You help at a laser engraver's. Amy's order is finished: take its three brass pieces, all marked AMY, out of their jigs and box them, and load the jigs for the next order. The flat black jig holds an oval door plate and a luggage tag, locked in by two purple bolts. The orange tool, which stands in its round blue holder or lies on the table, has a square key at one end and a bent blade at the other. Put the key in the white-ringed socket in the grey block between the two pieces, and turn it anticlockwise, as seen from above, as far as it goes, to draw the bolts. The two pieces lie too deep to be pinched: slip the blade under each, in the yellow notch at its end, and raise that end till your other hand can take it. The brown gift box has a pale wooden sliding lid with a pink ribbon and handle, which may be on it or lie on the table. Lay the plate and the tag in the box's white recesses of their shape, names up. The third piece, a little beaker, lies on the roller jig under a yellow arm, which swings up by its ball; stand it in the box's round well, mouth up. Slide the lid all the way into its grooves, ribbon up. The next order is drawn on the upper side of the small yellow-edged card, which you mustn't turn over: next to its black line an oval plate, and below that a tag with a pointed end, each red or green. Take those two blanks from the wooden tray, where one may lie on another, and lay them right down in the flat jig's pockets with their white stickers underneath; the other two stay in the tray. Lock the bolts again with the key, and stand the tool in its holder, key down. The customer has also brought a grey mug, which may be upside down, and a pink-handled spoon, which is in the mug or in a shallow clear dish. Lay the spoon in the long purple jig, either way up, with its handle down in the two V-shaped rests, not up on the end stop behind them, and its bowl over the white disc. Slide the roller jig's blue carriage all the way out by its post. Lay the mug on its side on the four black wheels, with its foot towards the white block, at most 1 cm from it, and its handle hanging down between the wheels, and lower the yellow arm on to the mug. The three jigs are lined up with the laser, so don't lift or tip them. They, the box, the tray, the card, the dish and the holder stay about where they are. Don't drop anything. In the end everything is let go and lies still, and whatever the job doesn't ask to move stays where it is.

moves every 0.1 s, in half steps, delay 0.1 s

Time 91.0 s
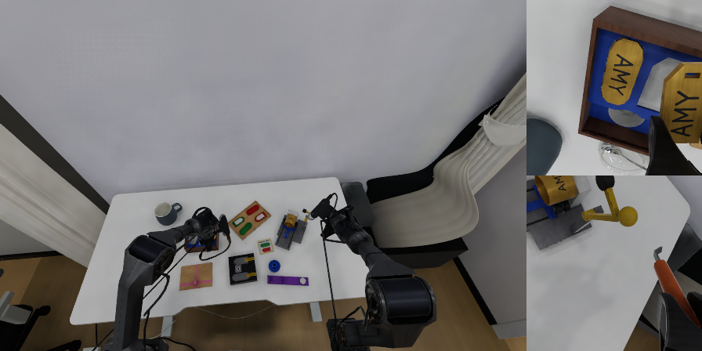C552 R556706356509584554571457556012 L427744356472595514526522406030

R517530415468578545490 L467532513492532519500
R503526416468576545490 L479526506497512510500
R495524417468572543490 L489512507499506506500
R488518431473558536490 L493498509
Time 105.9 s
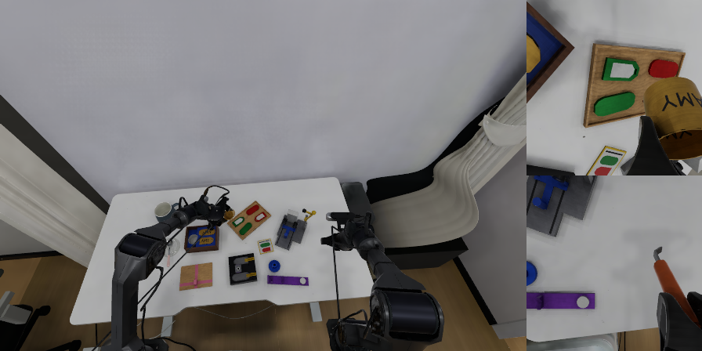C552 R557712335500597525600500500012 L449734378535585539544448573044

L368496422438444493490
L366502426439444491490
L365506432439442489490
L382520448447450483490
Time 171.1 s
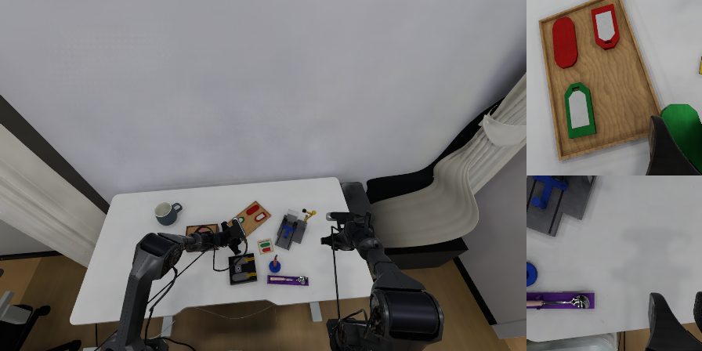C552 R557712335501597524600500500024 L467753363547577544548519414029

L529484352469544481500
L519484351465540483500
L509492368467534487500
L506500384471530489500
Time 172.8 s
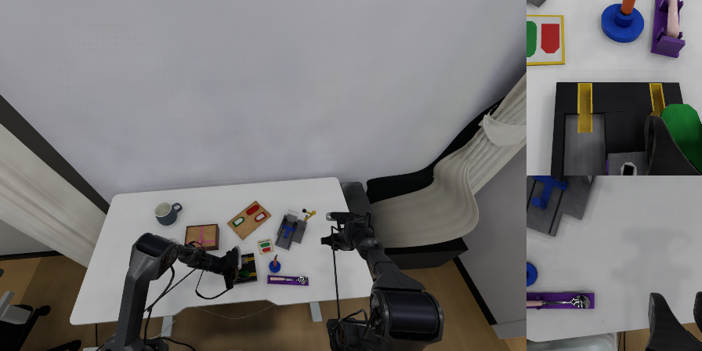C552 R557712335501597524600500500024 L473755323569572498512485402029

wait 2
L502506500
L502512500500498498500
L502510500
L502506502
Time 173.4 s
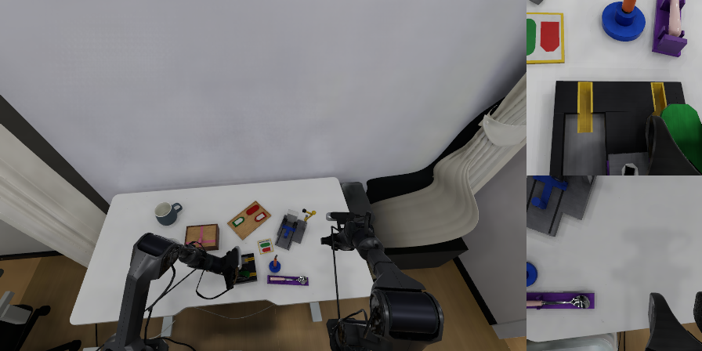C552 R557712335501597524600500500024 L473756323569572497513484402029

hold
hold
hold
hold
hold
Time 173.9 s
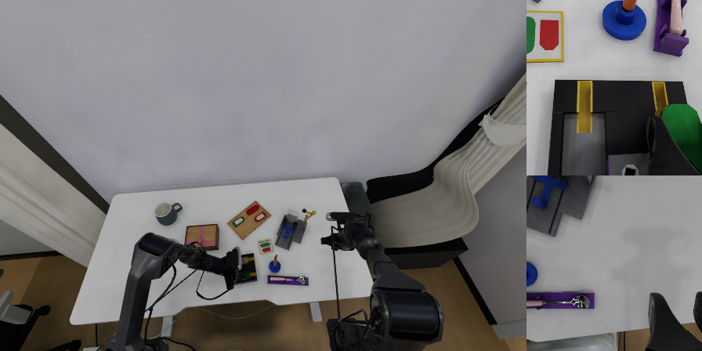C552 R557712335501597524600500500024 L473757323570572498513485402029

hold
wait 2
L500502500
L500506500
L500510500
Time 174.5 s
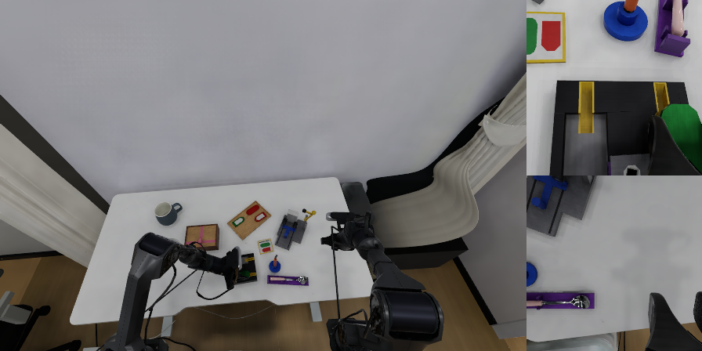C552 R557712335501597524600500500024 L473757323570572498513485402029

L500512500
L498508504
L495504508
L495502512
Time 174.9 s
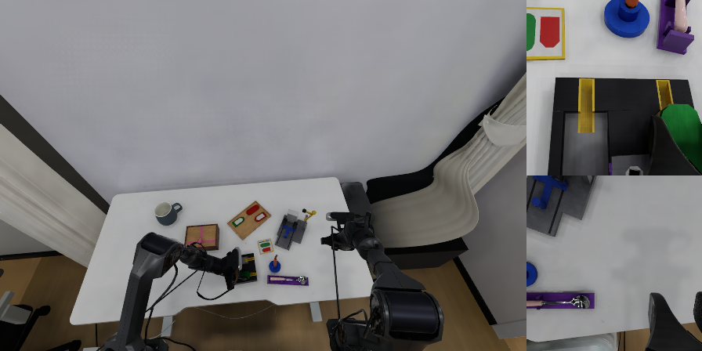C552 R557712335501597524600500500024 L473758323570571498513485402029

L493502511
L491502509
L487502509
L485504509
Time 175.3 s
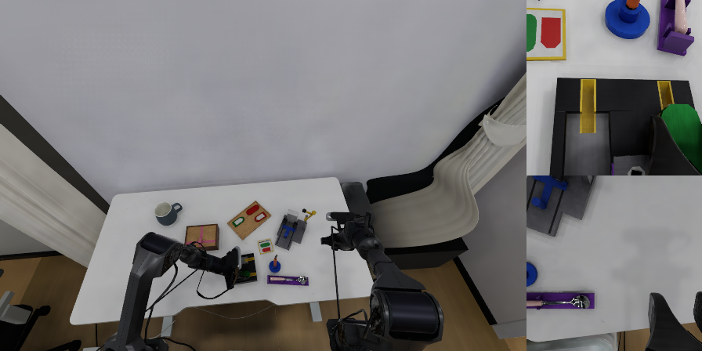C552 R557712335501597524600500500024 L473758323571571497513483402029

L481504508
L486506505507500509500
L490508503513498513500
L490510503517496517500
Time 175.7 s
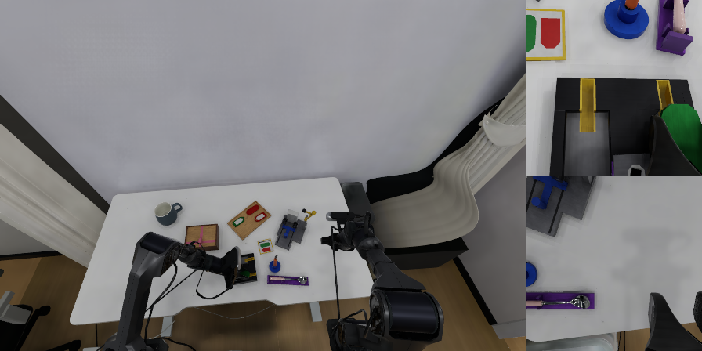C552 R557712335501597524600500500024 L473758323571570497512483402029

L488512503518496520500
L490512503518496520500
L490510503518496520500
L488510503513496517500
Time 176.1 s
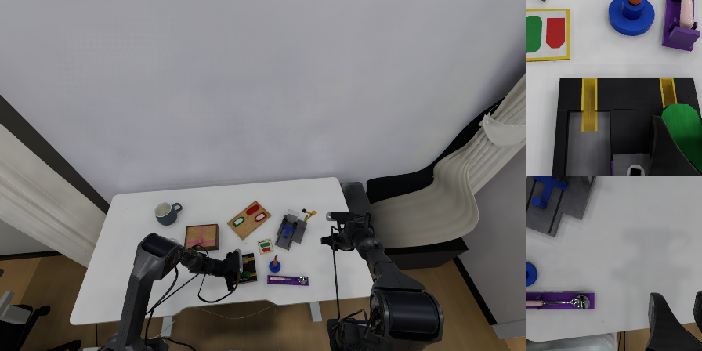C552 R557712335501597524600500500024 L473759323567574505515494401029

L488508503509498513500
L488506503503498508514
L488504501503500508506
L488504501501500506500
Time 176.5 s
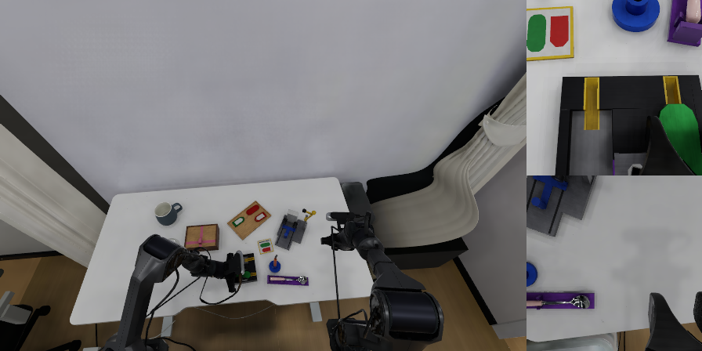C552 R557712335501597524600500500024 L473759324564576509516498401034

L490502499
L494500497
L496498498
hold
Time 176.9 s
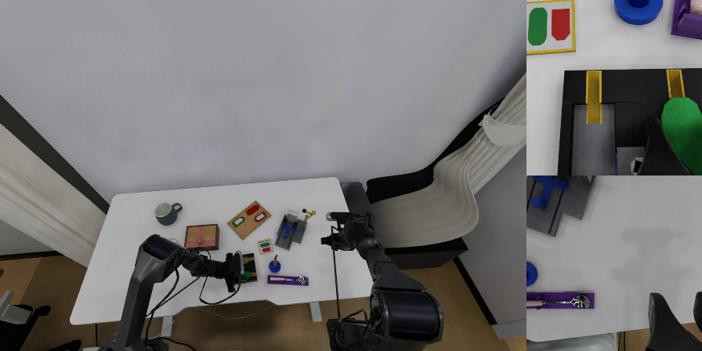C552 R557712335501597524600500500024 L472760324562578510516500401036

hold
hold
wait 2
L502492498
L502482496
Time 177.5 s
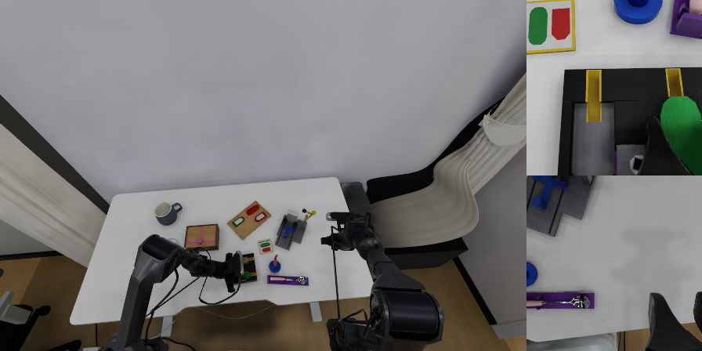C552 R557712335501597524600500500024 L472760324562578510516500401036

L514486497500500500494
L524492500498500500494
L534498499498500500488
L542496506500500500488
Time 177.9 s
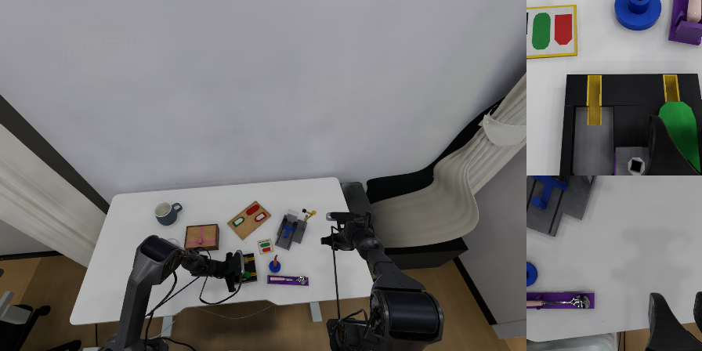C552 R557712335501597524600500500024 L473758324562578510517499401028

L542500508500502500488
L540504507500500500489
L528510504500500500491
L516520499500500500495
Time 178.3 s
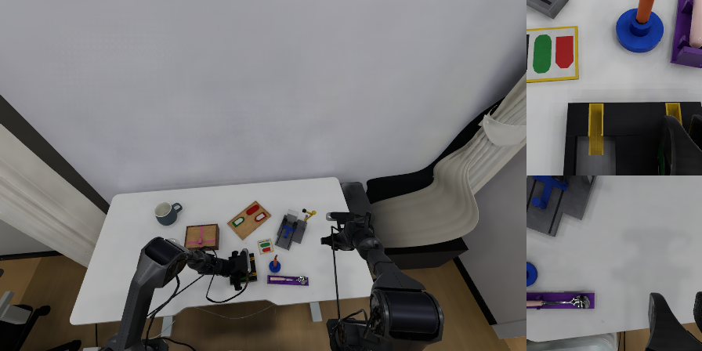C552 R557712335501597524600500500024 L479757325562578511517500401009

L502520500
L496514502
L494508501
L492506501
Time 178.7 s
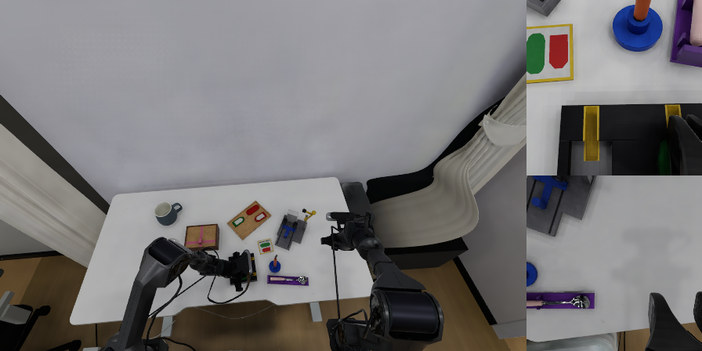C552 R557712335501597524600500500024 L479759324561578510516500401004

L490506497
L488506495
L491504493
L490504495
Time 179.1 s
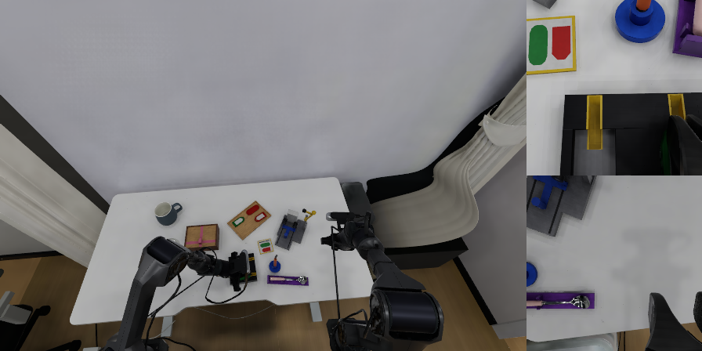C552 R557712335501597524600500500024 L477759325561579511516501401004

L496502498
hold
L504500498
L504500496
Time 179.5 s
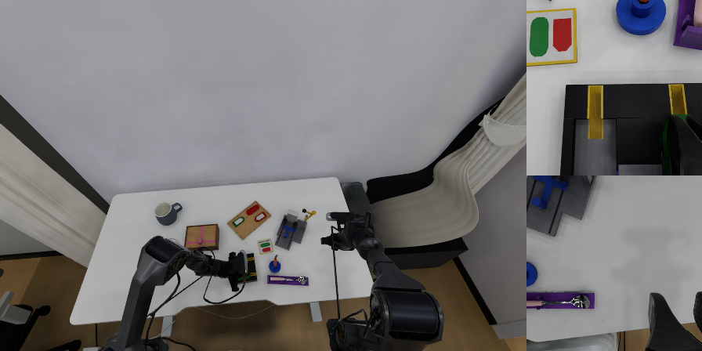C552 R557712335501597524600500500024 L475759325560579511517501401004

L506500497
L504502498
hold
hold
